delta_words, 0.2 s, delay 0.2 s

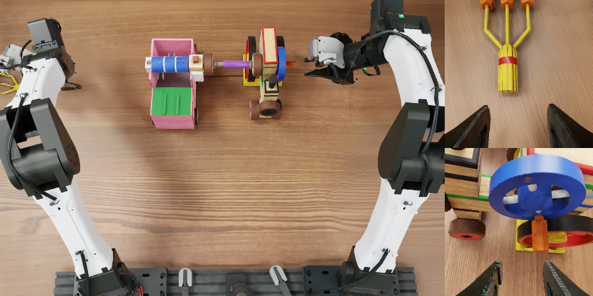R 196 760 451, -72 67 16, -2 -25 97, 33. L -474 845 462, -66 73 20, 27 -3 96, 44. Camera 905, -1 95 32, 100 1 0

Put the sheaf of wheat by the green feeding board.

R open 1 L left 14 down 4 near 5 tipnear 1 ccw 1 tipleft 2 close 1
